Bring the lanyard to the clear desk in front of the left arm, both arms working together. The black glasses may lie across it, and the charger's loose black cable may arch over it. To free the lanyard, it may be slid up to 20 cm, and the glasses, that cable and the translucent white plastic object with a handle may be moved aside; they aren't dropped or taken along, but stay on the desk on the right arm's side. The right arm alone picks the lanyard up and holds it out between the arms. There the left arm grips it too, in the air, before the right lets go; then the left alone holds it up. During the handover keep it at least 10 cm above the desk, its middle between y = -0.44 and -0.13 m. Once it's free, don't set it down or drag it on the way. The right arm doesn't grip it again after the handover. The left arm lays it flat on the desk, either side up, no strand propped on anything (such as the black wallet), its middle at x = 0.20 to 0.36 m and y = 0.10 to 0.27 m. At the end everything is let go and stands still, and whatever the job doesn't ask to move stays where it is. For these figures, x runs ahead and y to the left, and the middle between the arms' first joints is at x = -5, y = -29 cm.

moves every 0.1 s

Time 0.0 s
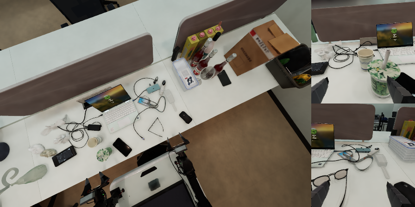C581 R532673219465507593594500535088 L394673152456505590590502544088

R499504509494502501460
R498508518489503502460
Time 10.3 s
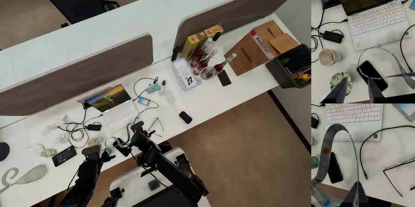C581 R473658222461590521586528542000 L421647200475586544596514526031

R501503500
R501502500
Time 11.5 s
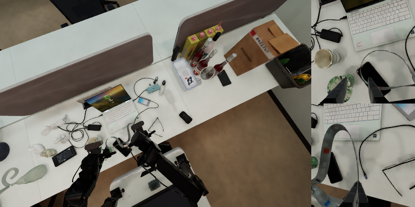C581 R473658222461590521587528542000 L419654202476587542595514526031

L497520517503502497500
L498516515503501498500
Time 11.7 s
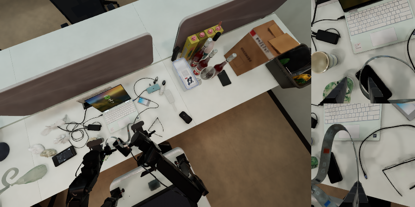C581 R473658222462590521587528542000 L418660205477587543596512526031

L500508510
L501503506
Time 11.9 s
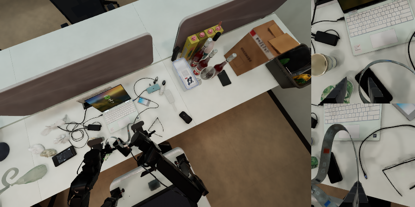C581 R473658222462590521587528542000 L418661207477587544596512526031

L501501504501501499470
L501501503500501499470
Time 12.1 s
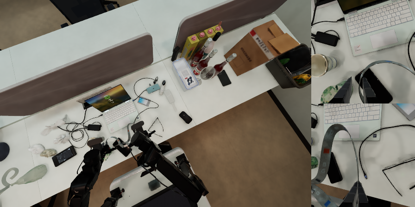C581 R473658222462590521587528542000 L418661207477587544596512526016

L502502503500501499485
L499501502
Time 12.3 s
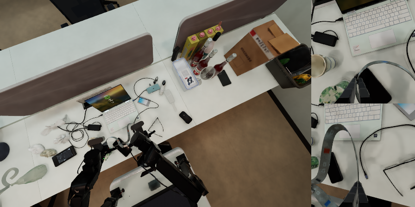C581 R473658222461590520587528541000 L418661207478587544596511525004

L499500502
hold
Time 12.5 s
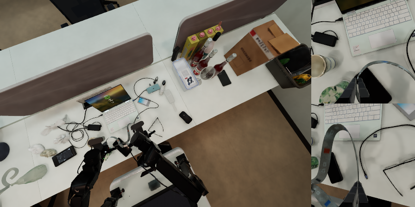C581 R473658222461590521587528541000 L418661207478587544596511525004

hold
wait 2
R500500499500500500532
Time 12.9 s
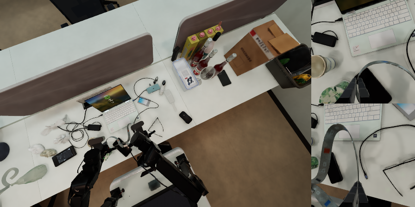C581 R473659222462590521587528541005 L418661207478587544596511525003

R500500500500500500532
R505489498500500500522
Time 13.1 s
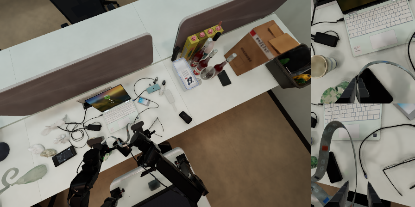C581 R473659222462590520587527542028 L417661207478587544596512525003

R509478495 L503501500
R523470492500500501540 L492499493500500499498
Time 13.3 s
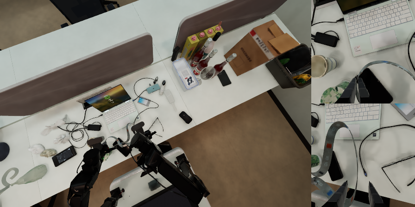C581 R476654221462590520587527542039 L417661207478587544596512525003

R535468489500501501540 L480499485500498499498
R535476490499501501540 L462495474501496499498
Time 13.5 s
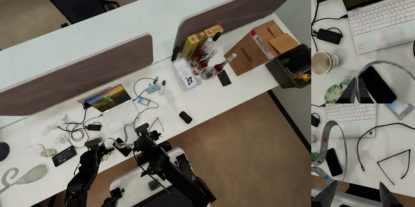C581 R483648219462590521587527541072 L412662203477587543595512528003

R527485492499500500523 L453492468501496500498
R514494495499499500510 L447492464501496500498
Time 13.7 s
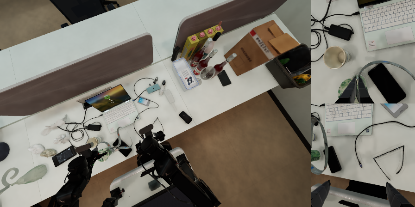C581 R487645218462590521587527541087 L401660197475587542594512532003

R504498497 L447494463501496500498
L447495463500496500498
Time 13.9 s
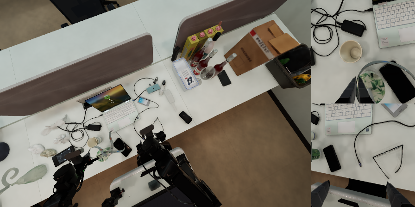C581 R488645218462590521587527542087 L390659189473587541592512537003

L448495463500497500498
L449495461500497500498
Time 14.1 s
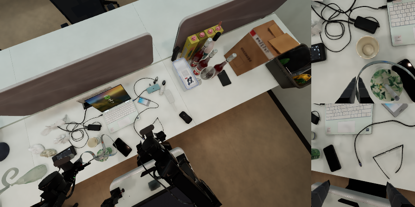C581 R488645218462590520587527542087 L378658181470587540591512541003

L450496460501497499498
L452496459500497499498
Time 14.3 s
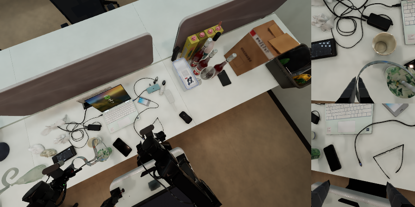C581 R488645218462590520587528542087 L368657173469587539589512545003

L453497458500497500498
L455497456500497500498
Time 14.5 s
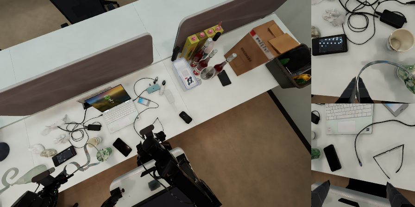C581 R488645218462590520587528542087 L357656164467587537587513549003

L455496456501497500498
L456501457501497499498
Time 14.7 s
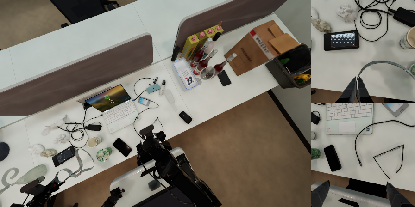C581 R488645218461590520587528542087 L348655155464586536584513552003

L455506458501498499498
L459522462500498499498
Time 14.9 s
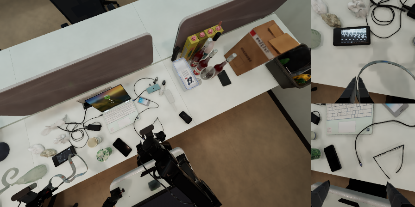C581 R488645218461590520586528542087 L338658146464587534582513556003

L462534467501499500498
L472550480
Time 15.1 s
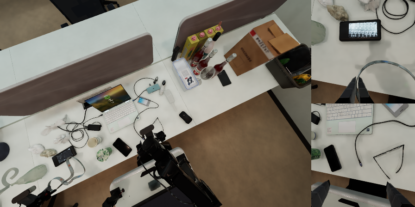C581 R488645218461590520586528542087 L333663140463587533581512557003

L479558489502501500498
L486562497503502501498
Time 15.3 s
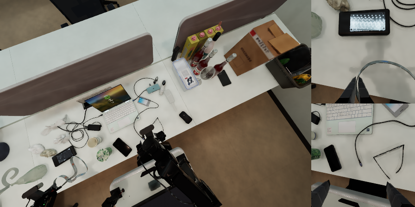C581 R488645218461590520587528542087 L329675136464588532581512558003

L489563501503502502498
L489559501503502502498
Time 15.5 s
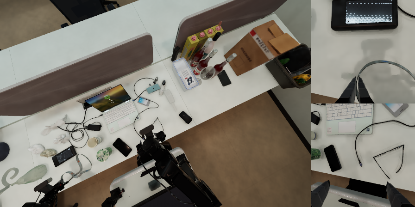C581 R488645218461590520587528542087 L328692135465588532581512557003

L489554502503502502498
L492539502503501502498
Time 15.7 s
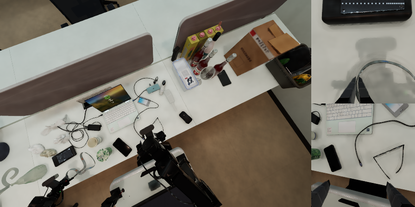C581 R488645218461590520587528542087 L326702134464588532581512557003

L495527503503501501498
L497517504503501501498
